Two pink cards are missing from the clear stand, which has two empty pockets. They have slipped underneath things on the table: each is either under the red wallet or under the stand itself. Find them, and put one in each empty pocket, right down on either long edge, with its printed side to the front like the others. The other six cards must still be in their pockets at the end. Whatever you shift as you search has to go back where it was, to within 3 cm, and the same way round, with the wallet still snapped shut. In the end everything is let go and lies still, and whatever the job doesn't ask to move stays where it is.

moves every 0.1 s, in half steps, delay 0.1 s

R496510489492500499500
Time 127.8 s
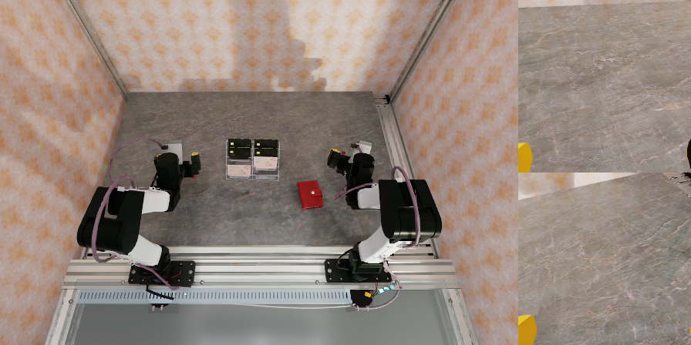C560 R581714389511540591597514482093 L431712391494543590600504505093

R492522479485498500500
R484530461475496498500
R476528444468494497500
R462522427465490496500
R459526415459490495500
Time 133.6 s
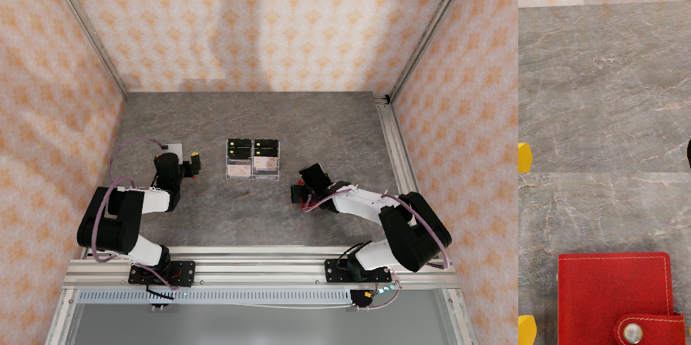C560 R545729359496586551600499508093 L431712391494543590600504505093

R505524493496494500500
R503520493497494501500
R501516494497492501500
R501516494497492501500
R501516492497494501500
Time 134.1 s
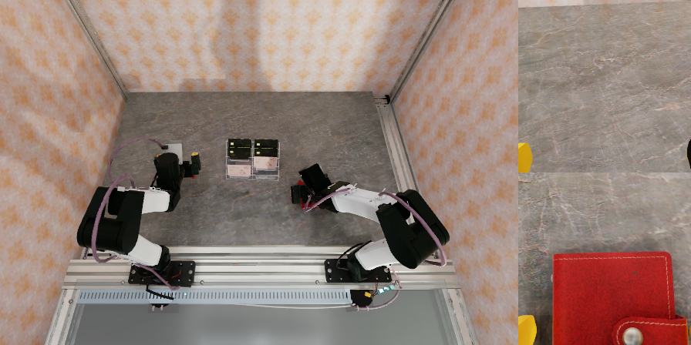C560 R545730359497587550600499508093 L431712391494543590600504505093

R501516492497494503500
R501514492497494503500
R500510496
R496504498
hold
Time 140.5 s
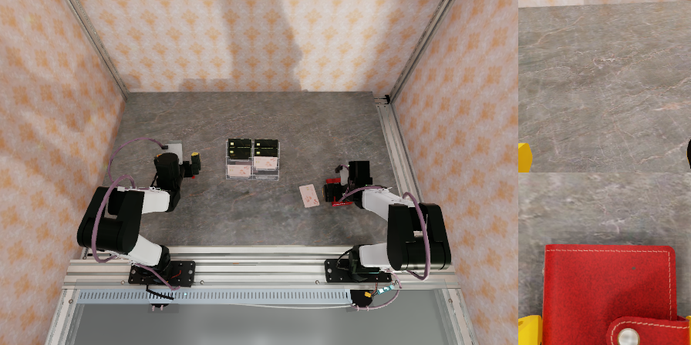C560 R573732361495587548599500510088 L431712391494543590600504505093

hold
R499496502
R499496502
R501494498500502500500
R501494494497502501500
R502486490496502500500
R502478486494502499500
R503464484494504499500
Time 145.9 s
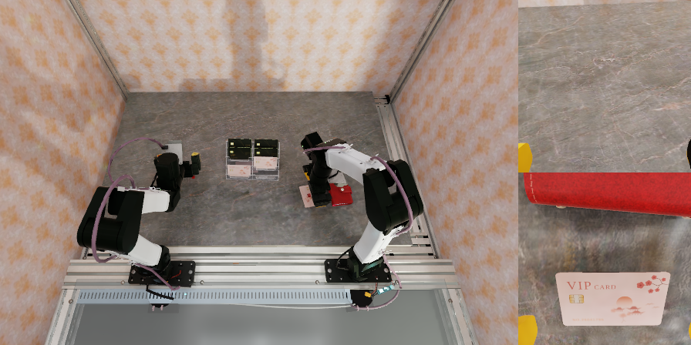C560 R548725359500600499517499402092 L431712391494543590600504505093

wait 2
R500502504
R502506505
R504512506504500502500
R506518507
R504522506
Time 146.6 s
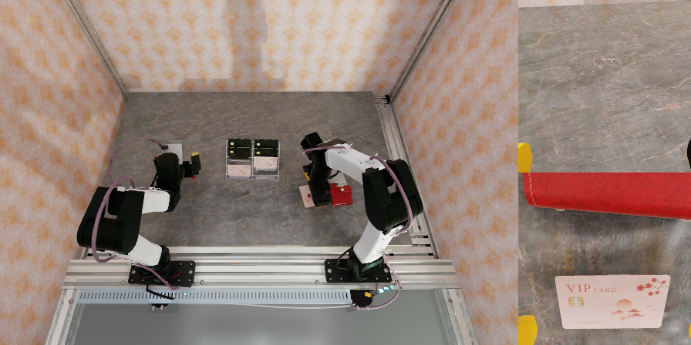C560 R548726359500600499517499402092 L431712391494543590600504505093

R506528501
R507528499
R508528497
R505526498500498500500
R506524496
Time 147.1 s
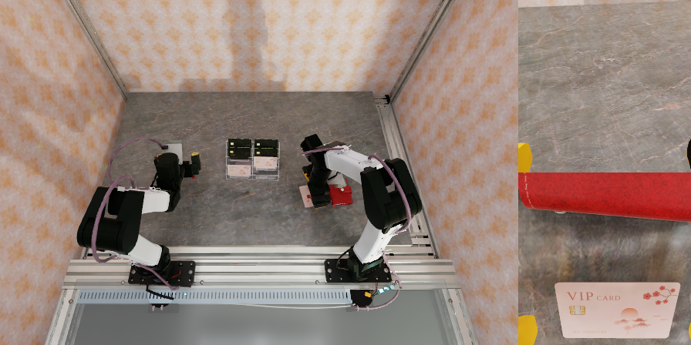C560 R548728359500600500517500402092 L431712391494543590600504505093

R507522494
R507516494
R507514494
R505510498
R505510498
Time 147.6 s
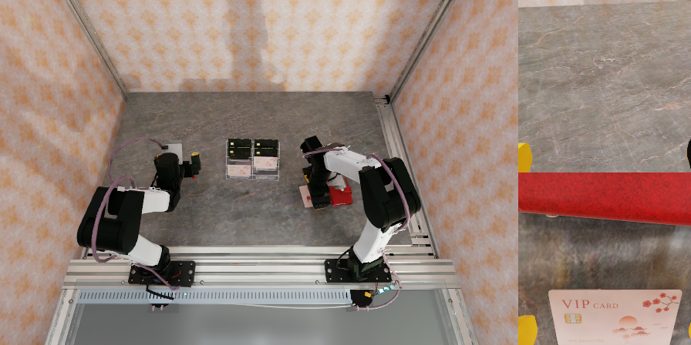C560 R549730359500600500517500402092 L431712391494543590600504505093

R506510496
R506510496
R505508498
R502504501
hold
hold
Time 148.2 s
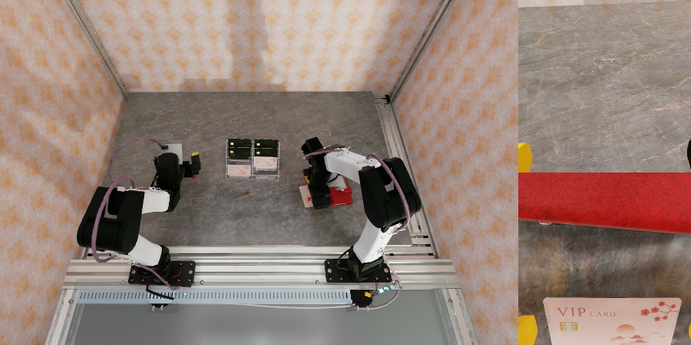C560 R549731358500600500518500402092 L431712391494543590600504505093

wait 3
R500502500
R501502503
R501506503
R501510503
R501514503
R502516501
R503514499
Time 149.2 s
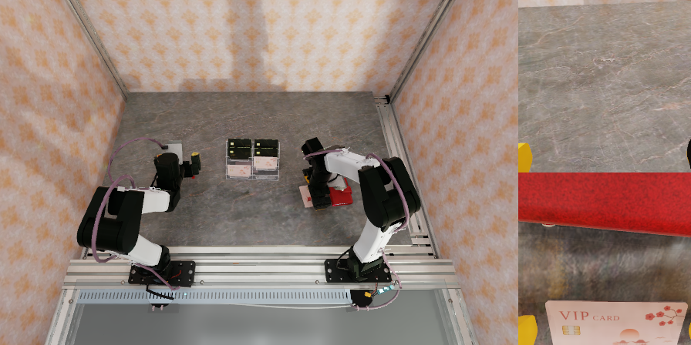C560 R549732359500600501518501402092 L431712391494543590600504505093

R503512497498502499500
R503508499
R502506501
R502506501
R500504500
R500504500
R500504500
R500504500
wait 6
R500504500498500499495
R500506500498500499495
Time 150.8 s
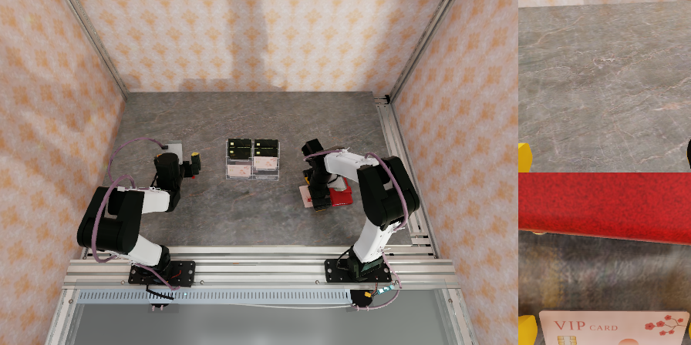C560 R550734359500600500518500402091 L431712391494543590600504505093

R500506500498500499493
R500506500500500500493
R500506500500500500493
R500506500500500500493
R500506500500500500495
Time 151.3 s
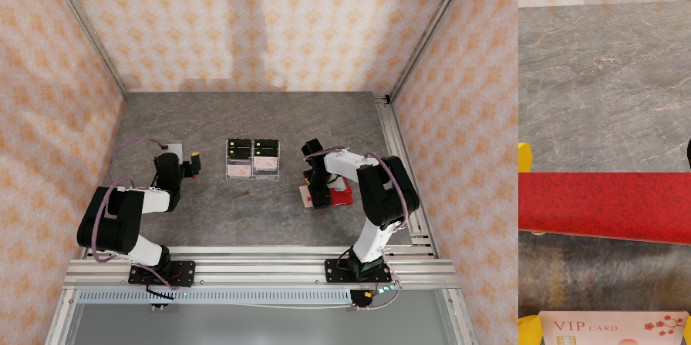C560 R550734359500600500518500402085 L431712391494543590600504505093

R500506500500500500495
R500506500500500500506
R500506500
R500506500
R500506500
R500506500
R500506500
R500506500
R502502496498500499500
R502498494
R504490495496500498500
R504480495497500497500
R503470499501496492500
R500458504505494489500
R494448515513488484500
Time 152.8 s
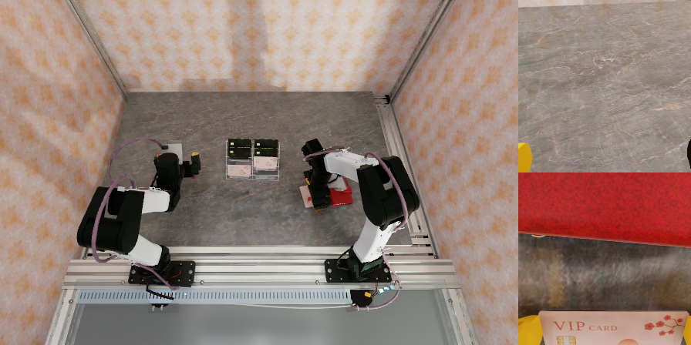C560 R550733359502600500518500402085 L431712391494543590600504505093

R484440521521484481500
R473438527529476478500
R467436531536474476500
R464434537542472474500
R460432542543470475500
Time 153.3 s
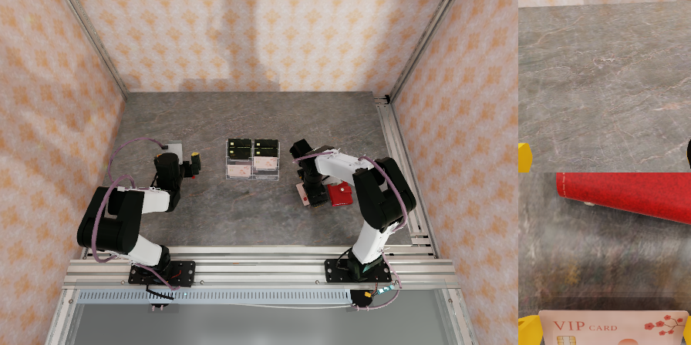C560 R546730361516598512533506406085 L431712391494543590600504505093

R457430549547470477500
R454428552549468478500
R451428553549468478500
R449428552549466478500
R446428553548466479500
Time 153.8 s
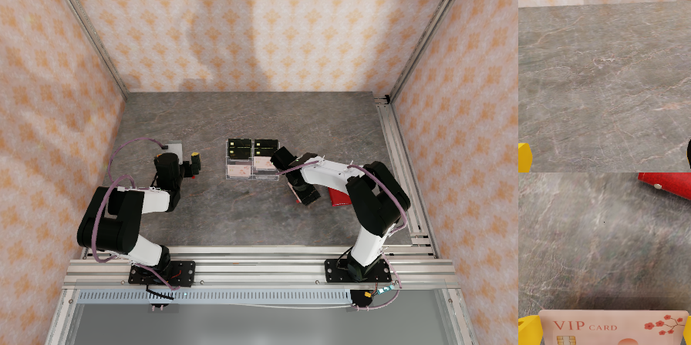C560 R539725364527590533551516416085 L431712391494543590600504505093

R445430552548466479500
R444430550548468479500
R442432549549468478500
R443436547547468477500
R443440545547468477500
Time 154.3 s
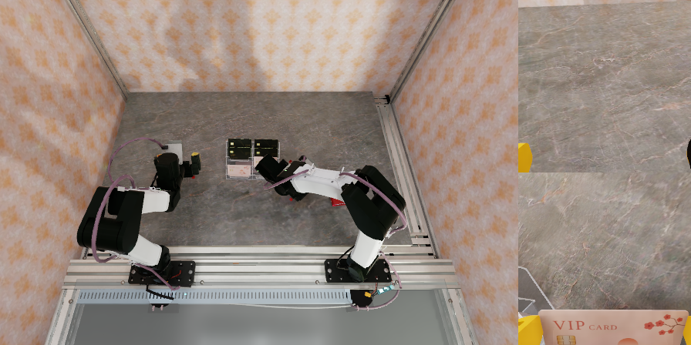C560 R530719369529576558570524433085 L431712391494543590600504505093

R442440543547470477500
R444442539546470479500
R444442534546470479500
R444440533546470479500
R440436533548470479500
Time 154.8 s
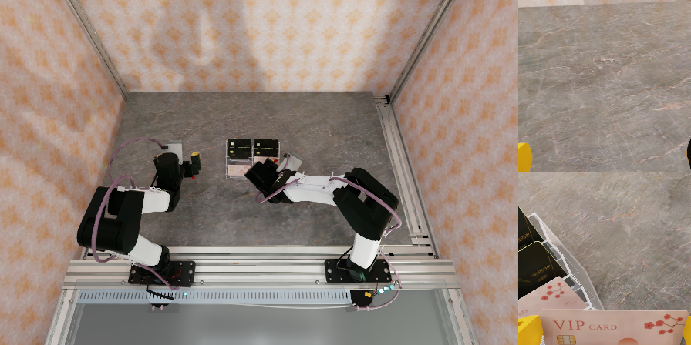C560 R521714375524557578585526455085 L431712391494543590600504505093

R438432532547470481500
R439430530547470481500
R441428527547468481500
R444434524544470480500
R446438518540470478500
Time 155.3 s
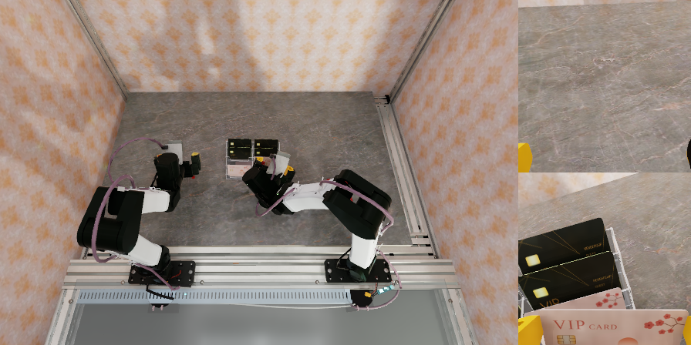C560 R513711379514536592596518478085 L431712391494543590600504505093

R453450517535474480500
R460460511528476480500
R468472508522482485500
R473476506517486492500
R476478505512488497500
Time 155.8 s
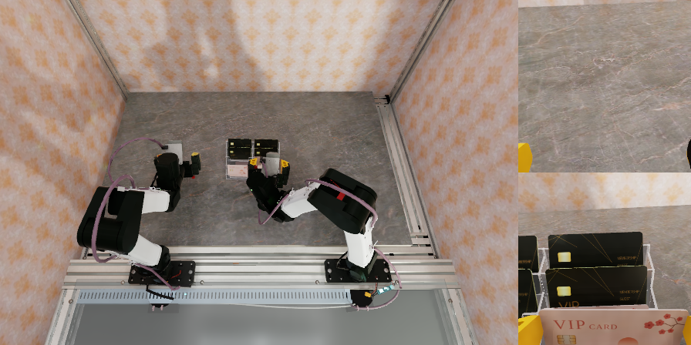C560 R509711381507524597600501493085 L431712391494543590600504505093

R480480502511490500500
R482484501507492503500
R483488499507494505500
R485488500507494505500
R485488500506494507500
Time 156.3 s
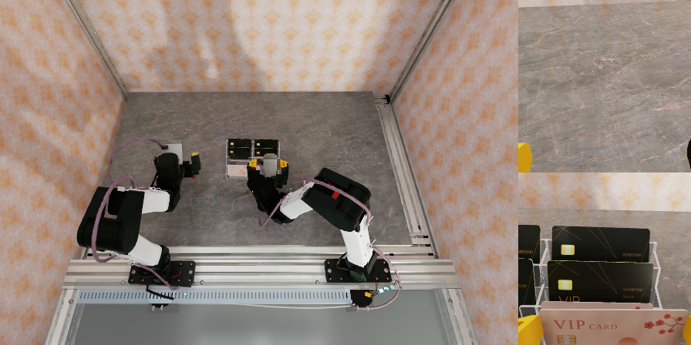C560 R508713382506522597600496495085 L431712391494543590600504505093

R485482500506494507500
R482476501505494509500
R482474501507494509500
R482474501507494509500
R482474501507494509500
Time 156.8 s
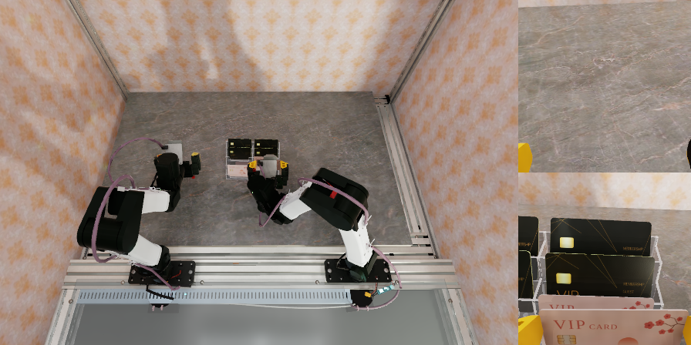C560 R508714382506522597600495495085 L431712391494543590600504505093

R485478500505494509500
R487480501504496506500
R489484500504496506500
R492486499
R494486499
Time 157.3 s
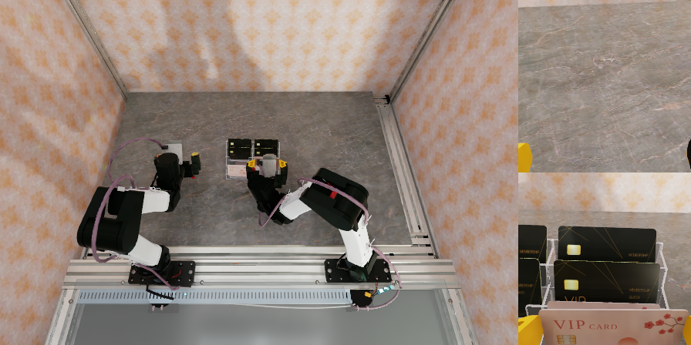C560 R507713382504521598600498496085 L431712391494543590600504505093

R496490498
R500492500
R500492500
R500492500
R502492501
R500494500
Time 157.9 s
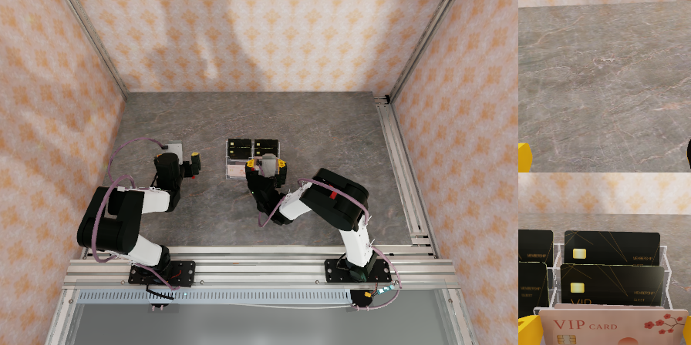C560 R506712382503520598600499497085 L431712391494543590600504505093

hold
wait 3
R503504499499504497500
R504504495499508497500
R501508494499508497500
R501512494500510500500
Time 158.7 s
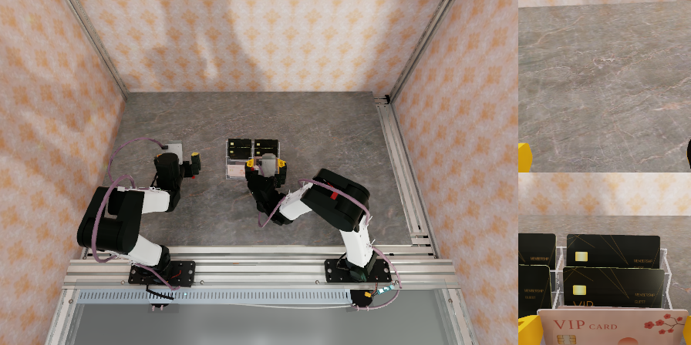C560 R506711381503520598600499497085 L431712391494543590600504505093

R501516498501508503500
R502520501501508503500
R504524502499508502500
R504528502499508502500
R504532502498506499500
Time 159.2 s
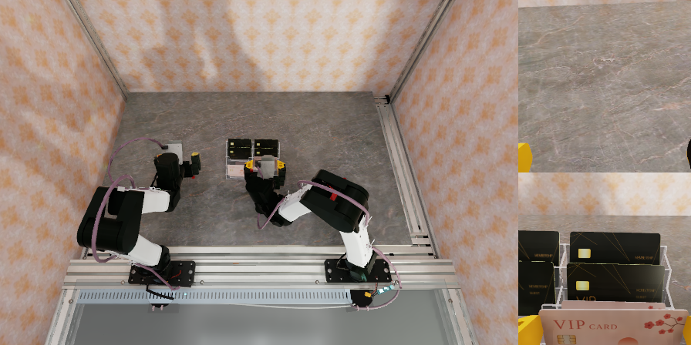C560 R505711380503519598600499497085 L431712391494543590600504505093

R504530502498506499500
R504526502500506500500
R503522503500506500500
R504522502500506500500
R506522502500506500500
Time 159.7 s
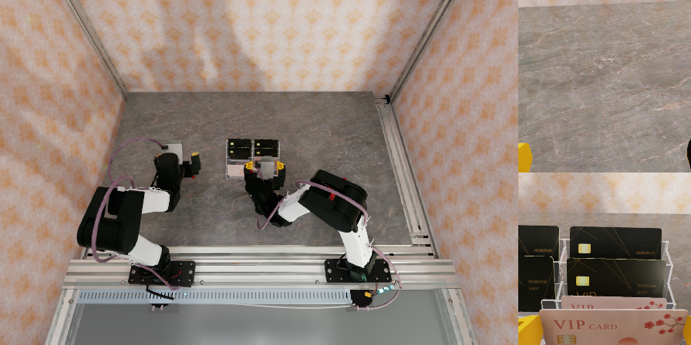C560 R505712380503520598600498497085 L431712391494543590600504505093

R506522502500506500500
R503518503
R501508503
hold
R499496502
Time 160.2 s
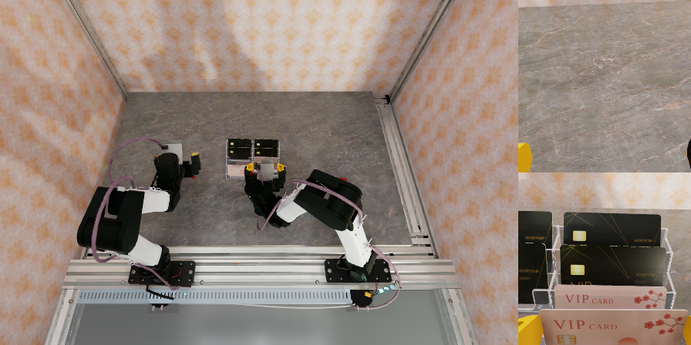C560 R506716380506520598600498495085 L431712391494543590600504505093

hold
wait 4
R500504500
R500506500
R501508498
R499510497
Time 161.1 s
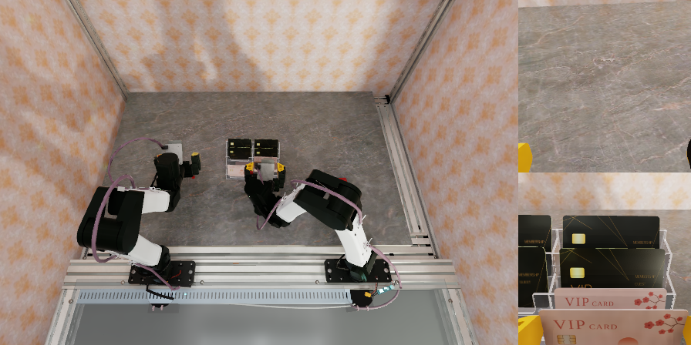C560 R506716380506519598600499494085 L431712391494543590600504505093

R499510497501500503500
R500512496
R500512496
R502512496
R502516494
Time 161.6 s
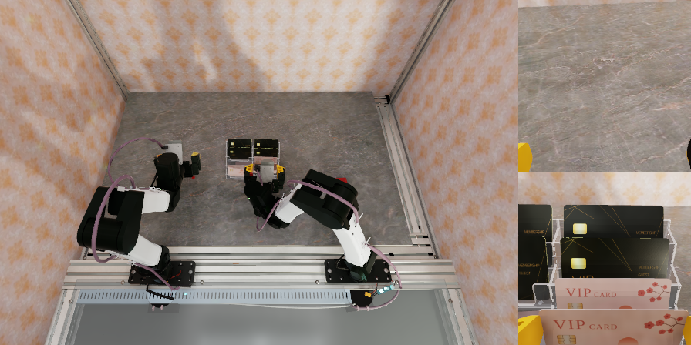C560 R505718380506519598600499494085 L431712391494543590600504505093

R504512495
R504514495
R504514495
R504516495
R505514493
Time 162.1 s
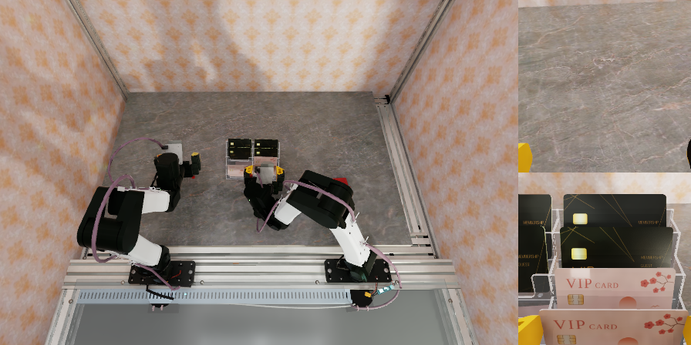C560 R505720380506519598600500494085 L431712391494543590600504505093

R505512493499500497500
R504508495
R506508496
R506506496
R506506496
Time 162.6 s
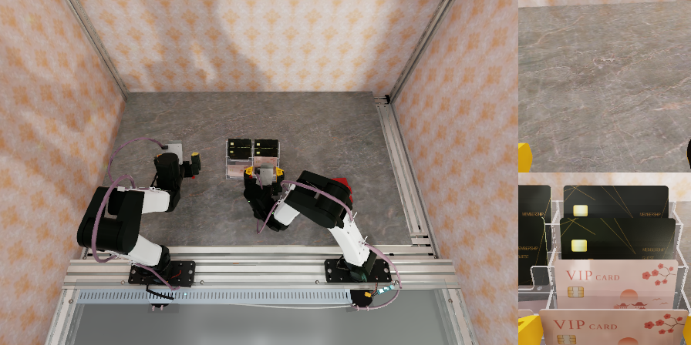C560 R505721379506519598600500494085 L431712391494543590600504505093

R506506496
R506506496
R506506496
R506506496
R506506496
R506506496
R503504497
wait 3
